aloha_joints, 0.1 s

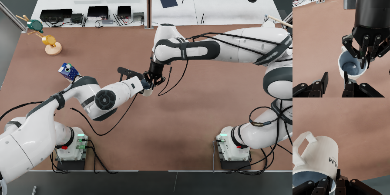R joints 20 20 33 -107 21 114 63, 275 -4 232, -48 18 -86, -34 -94 -1, 12. L joints -10 -37 -60 -150 -12 154 -39, 257 86 300, 55 -21 -81, -36 -93 0, 34. Camera -101 13 1035, 36 2 -93, 0 -100 -2
[-0.178, -0.644, -1.046, -2.624, -0.211, 2.691, -0.689, 0.39, 0.353, 0.354, 0.579, -1.869, 0.371, 1.990, 1.101, 0.13]

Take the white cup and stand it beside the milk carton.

[-0.150, -0.638, -1.066, -2.607, -0.202, 2.698, -0.701, 0.39, 0.366, 0.353, 0.576, -1.856, 0.355, 1.989, 1.130, 0.00]
